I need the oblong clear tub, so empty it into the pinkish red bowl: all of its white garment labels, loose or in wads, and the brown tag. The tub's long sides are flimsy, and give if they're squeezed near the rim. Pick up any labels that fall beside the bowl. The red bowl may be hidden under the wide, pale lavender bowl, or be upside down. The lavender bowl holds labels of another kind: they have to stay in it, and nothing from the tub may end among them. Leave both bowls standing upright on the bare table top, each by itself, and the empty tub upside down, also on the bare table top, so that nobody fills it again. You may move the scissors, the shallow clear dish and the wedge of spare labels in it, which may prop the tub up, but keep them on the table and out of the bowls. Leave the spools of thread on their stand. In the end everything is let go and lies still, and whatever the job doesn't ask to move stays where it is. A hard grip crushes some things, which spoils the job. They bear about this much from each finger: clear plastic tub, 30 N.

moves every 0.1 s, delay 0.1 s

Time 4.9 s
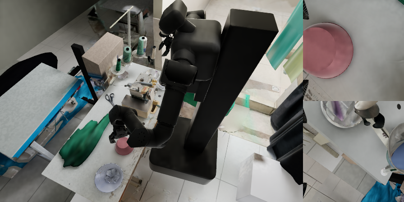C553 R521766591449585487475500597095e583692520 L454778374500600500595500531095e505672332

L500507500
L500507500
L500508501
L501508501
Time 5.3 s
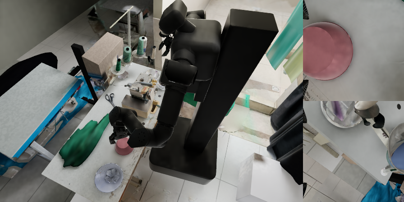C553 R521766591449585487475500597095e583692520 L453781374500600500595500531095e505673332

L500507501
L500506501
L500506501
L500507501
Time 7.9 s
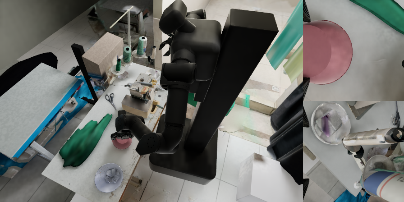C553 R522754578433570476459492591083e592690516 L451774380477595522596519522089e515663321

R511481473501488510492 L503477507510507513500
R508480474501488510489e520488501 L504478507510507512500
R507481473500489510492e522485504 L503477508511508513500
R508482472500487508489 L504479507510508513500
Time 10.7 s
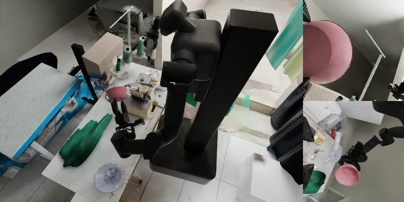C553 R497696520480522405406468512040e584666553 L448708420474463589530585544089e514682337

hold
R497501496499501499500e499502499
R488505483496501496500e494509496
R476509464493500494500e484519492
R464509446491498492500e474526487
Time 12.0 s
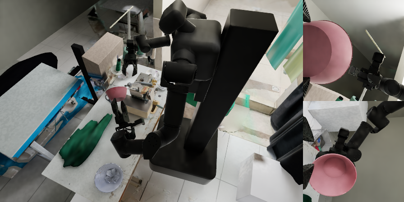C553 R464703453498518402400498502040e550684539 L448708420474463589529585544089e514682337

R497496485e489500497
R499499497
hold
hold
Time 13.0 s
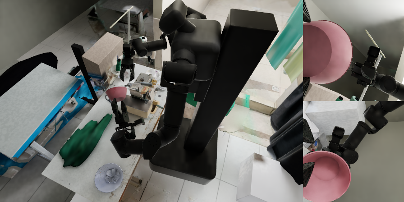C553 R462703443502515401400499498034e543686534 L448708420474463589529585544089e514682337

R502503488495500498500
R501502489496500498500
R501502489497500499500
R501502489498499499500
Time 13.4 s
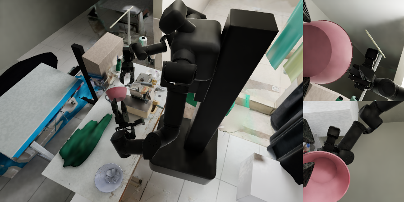C553 R463704438502509400400501498034e542688530 L448708420474463589529585544089e514682337

R501502490498499499500
R500501491
R501501492498500500500
R500500493
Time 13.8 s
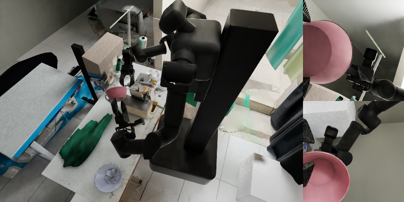C553 R463705434503507400400502497034e542689527 L448708420474463589529585544089e514682337

R501501493
R501501494499500499500
R501501495
R501501496
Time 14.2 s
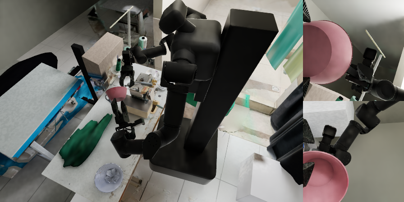C553 R463705432503505400400502497034e541690525 L448708420474463589529585544089e514682337

R501501496
R501501495
R501501495
R501501495
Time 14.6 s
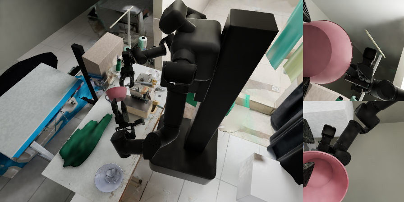C553 R463705431503505400400503497034e541690525 L448708420474463589529585544089e514682337

R501501495
R501501495
R501501495
R501501494
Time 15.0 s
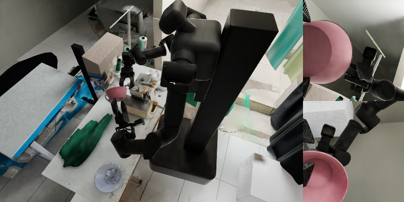C553 R463705429503505400400503497034e541691524 L448708420474463589529585544089e514682337

R501500495
R501500497499500500492
R501500498499500500492
R501501499500500500484
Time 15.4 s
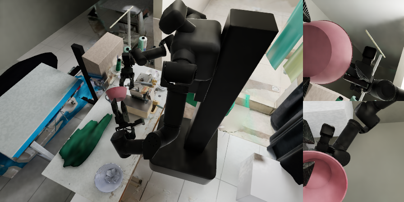C553 R463705428503505400400503497030e541691523 L448708420474463589529585544089e514682337

R501500499500499500484
R501500500500499500485
R500500500500500500488
R500500500500500500490
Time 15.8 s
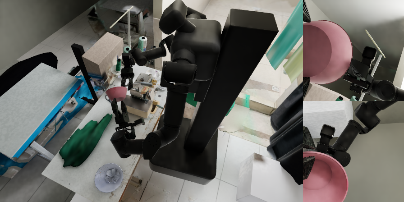C553 R463706428503505400400503497012e541691523 L448708420474463589529585544089e514682337

R500500500500500500492
R500500500500500500494
R500500500500500500495
R501500500500500500495
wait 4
L499500500500500500514
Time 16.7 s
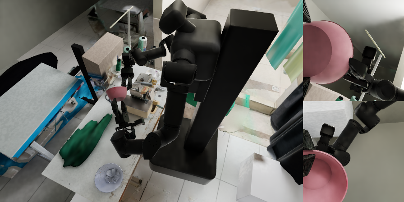C553 R463705428503505400400503497005e541691523 L448708420474463589529585544088e514682337

L499500500500500500507
L499499500500500500506
hold
hold
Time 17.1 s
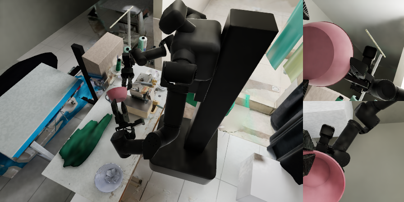C553 R463705428503504400400503497004e541691523 L448708420474464589530585543095e514681337

hold
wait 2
R500501501506497501497 L502498498492501502500
R501501503511494502497 L504496496484502504500
R501499504514493504497 L504492491483502506500
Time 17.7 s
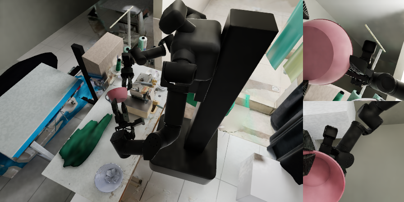C553 R464705428506509401400503494004e539690524 L449708420476471593529589535095e515679334

R501500505515493504497 L504494491483502506500
R502499504514493504497 L505495493482502506500
R499495503513493505498 L509498494481503505500
R499495504512493505498 L510499494482503504500
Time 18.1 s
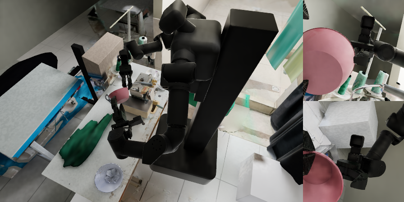C553 R465707429515530406401501484002e532685529 L449705417480493598521597511095e517665322

R499494503512492505498 L509499494482503504500
R499495503512492504498 L509500495482503504500
R499494502512493504498 L509500495482503504500
R499494502511493505498 L510501494483503504500
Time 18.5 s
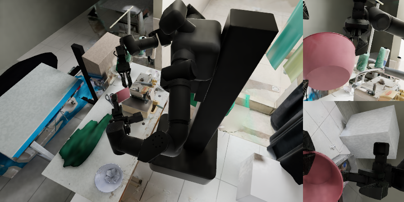C553 R466706431524547415404501474002e524679530 L451703415483518597514598485095e518650315

R500494501511492505498 L509499493484502504500
R499495501511492504498 L507498493485501504495
R499494501510491505498 L505496494485502505495
R498494501509492505498 L505496495485502505495
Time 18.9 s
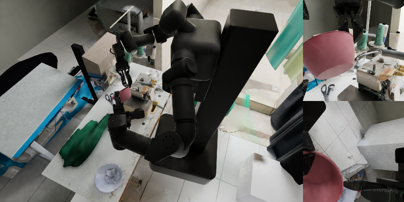C553 R467706432531561427407502463002e516673530 L454703413484539590507592461094e524646313

R499495501509492504498 L505496495485502504490
R499495501509492504498 L505497494486502504490
R499495501509492505498 L505497494486501505490
R499495501508492505498e481475499 L505498495486501504490
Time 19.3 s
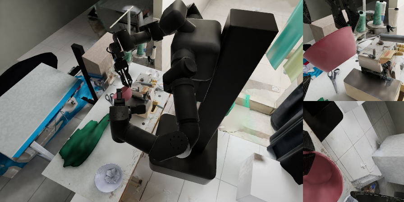C553 R468705433535572440412503452002e509667528 L455701411483557580500581442084e527645312

R499495501507492505498e482474500 L505497496488501503490
R496496503506495504498 L503499497493501502490
R497496501505495504498 L503499497493501502490
R499497501505494504498 L503501494490501503490
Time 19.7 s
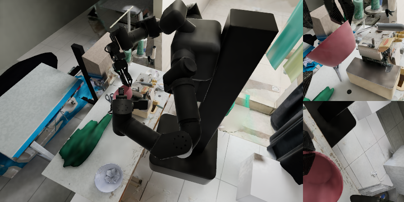C553 R468704434537579451417504445002e504659527 L457700409481568571496572431071e529644312

R500496500504494504498e489481500 L503498497492501503490
R499496500504495503498e489479501 L502499497493501502490
R497497503505495504498 L502500496492501502490
R498496501504495504498 L502500496492500502490
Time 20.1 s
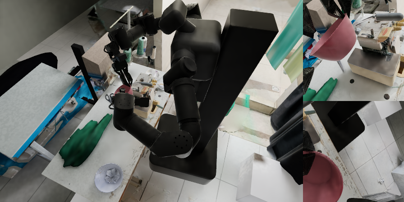C553 R469704435538583459421505439002e500654526 L458699408480575563492563423059e528643311

R499497500503496503498 L502500498494500501490
R499497500502496503498e493483500 L503500498494501501490
R500497500503495504498e492479500 L503500496493501502490
R497496503505495505498 L503499496493501502490
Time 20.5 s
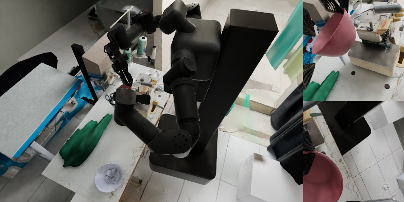C553 R469703435537586465425506434002e498649525 L458699407478580556490555417047e527642311

R499496500503496503498 L502500497494500502490
R500497499503496503498 L501500497494500502490
R500497500503495504498e494483497 L502500496493501502493
R500496500503495504498e493480497 L502499497492501502500
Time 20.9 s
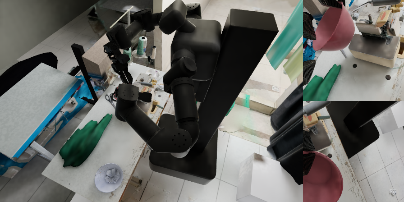C553 R469703436536589472428506430002e496645524 L459698406476584548488547413035e526641311

R498496502503496503498 L502500498495501501500
R499497499501498502498
R499498498 L500501498
R499498499 L500501498
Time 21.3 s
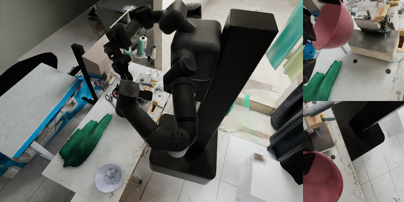C553 R469702437534591476431507428002e494641524 L460697405476586544487542410033e524640311

R498499499 L500502498
R498499499 L500502498
hold
hold
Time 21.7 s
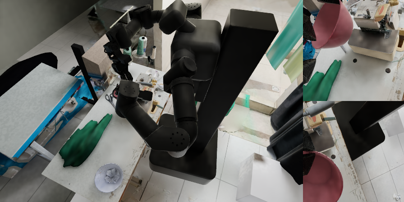C553 R469702436534591476431506428002e494640524 L460698405476586544487542410033e522639311

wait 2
L498506506496499493500
L496512512492498485500
L497517514493499487495
L497519510495500492495
L500517508497500494500
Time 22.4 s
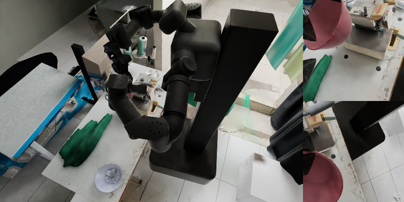C553 R469702436534591476431506428002e494640524 L458702409488592536495536407031e507631314

L500512506498500496500
L501511504
L501510503
L501509502
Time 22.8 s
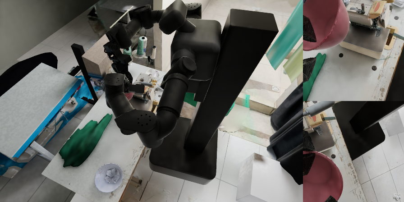C553 R469702436534591476431506428002e494640524 L458707411493594534496534406029e500628317

L500507503
L500507503
L500507502
L501507502
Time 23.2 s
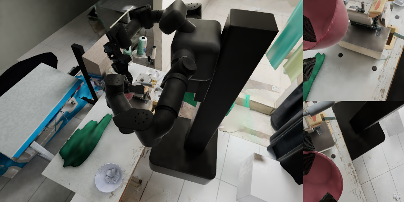C553 R469702436534591476431506428002e494640524 L457710412493594534496534406029e499627317

L500504501500500499491
L501502501500500499491
L501500501500500500483
L501500501500500500485
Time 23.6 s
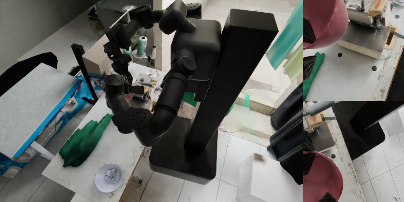C553 R469702436534591476431506428002e494640524 L457711413493594534497534406021e498627318

L501500500500500500487
L500500500500500500490
L500500500500500500493
L500500500500500500495
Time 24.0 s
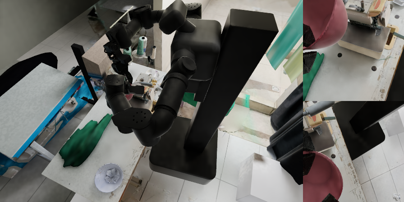C553 R469702436534591476431506428002e494640523 L457711413493594534497534406007e498627318

L501500500500500500495
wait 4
R500500500500500500528
R500500500500500500528
R500500500500500500523 L500500501500500500495
R500500500500500500509
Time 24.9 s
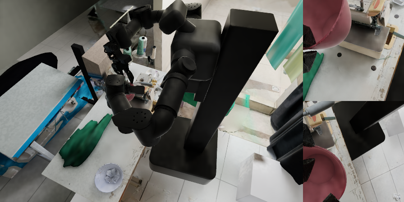C553 R469702436534591476431506428024e494640523 L458711413493594534496534406004e498627318

hold
hold
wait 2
R494484504
R488468509
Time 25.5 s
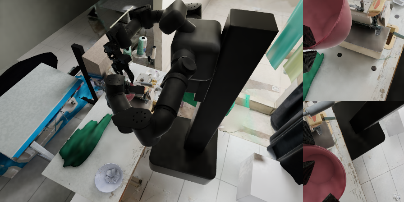C553 R469701437534591476431506428029e494640524 L458711413493594534497534406004e498627318

R489475506
R496492501e499490501
Re499494500
hold
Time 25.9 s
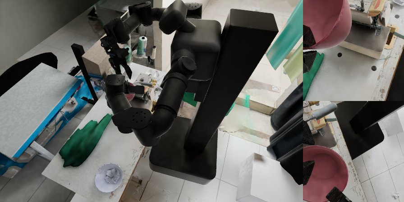C553 R466694438534591475431506428029e494636524 L458711413493594534497534406004e498627318

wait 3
R501500499e500501500
R501501496497501499500e502506502
R501501491492502498500e505513505
R502501489488503498500e508521509
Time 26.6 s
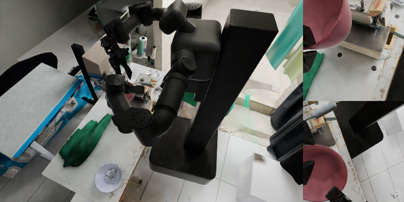C553 R466694437534590472431504428029e494637525 L458711413493594534497534406004e498627318

R501500488485505497500e512527511
R501499487482506497500e516532513
R499499488480508496500e520536514
R497498492479510496500e526539515
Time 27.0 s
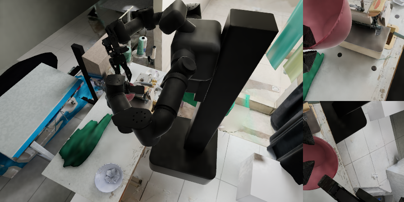C553 R465693432533580450426490434029e500647529 L458711413493594534497534406004e498627318

R493498497478513496500e531541516
R490498504478516496500e537541517
R487501513479518496500e543540517
R485503522479520497500e549537516
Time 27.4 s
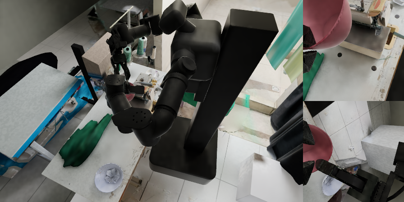C553 R461691431523559422414474455029e512663536 L458711413493594534497534406004e498627318

R484507532481522497500e554534516
R486512542484523497500e557528515
R488515550486523498500e560522514
R492519557489524498500e561516513
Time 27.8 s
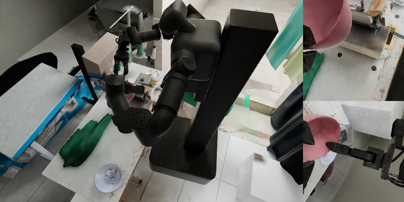C553 R453692445496535407406468492029e533675542 L458711413493594534497534406004e498627318

R496521562491524498500e561509513
R502521564494522499500e559502512
R506521565497521499500e557495511
R510518563499520499500e553490511
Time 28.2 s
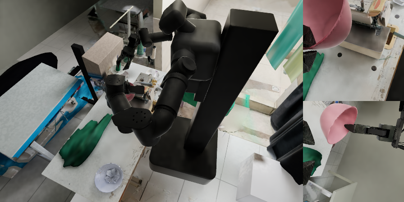C553 R450697467468525409408469524029e554678547 L458711413493594534497534406004e498627318

R514516560500518499500e549485510
R517513555501515500500e543482509
R518510549503513500500e538480509
R517507543503511500500e532479508
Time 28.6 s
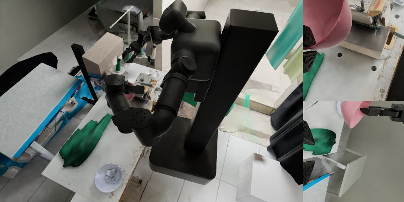C553 R454702494443523421419467549029e575672551 L458711413493594534497534406004e498627318

R516503536503509501500e526480507
R514502529503507501500e521481506
R513501522503505500500e516483505
R510500516502504500500e512486504
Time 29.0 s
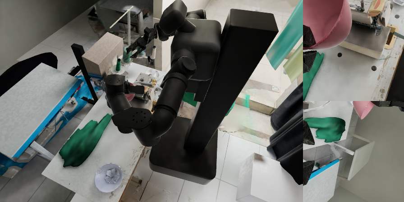C553 R460702508433525430427463557029e585664554 L458711413493594534497534406004e498627318

R507499511e508490503
R505500506501501500500e504494502
R502501503e502497501
hold
